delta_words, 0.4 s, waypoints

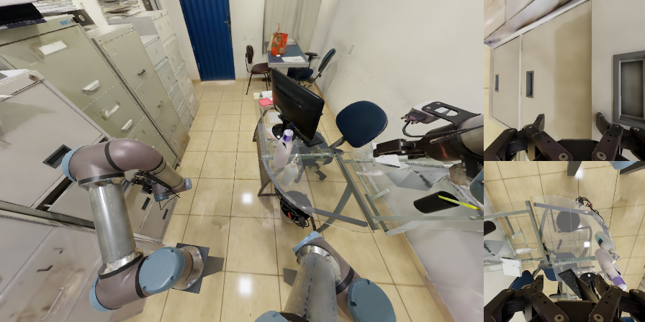R 433 339 258, 9 88 47, -99 1 16, 87. L -774 855 432, -82 57 4, -57 -82 3, 87. Camera 771, -4 80 59, 100 5 0

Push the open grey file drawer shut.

R open 1 L left 18 up 1 away 2 tipaway 0
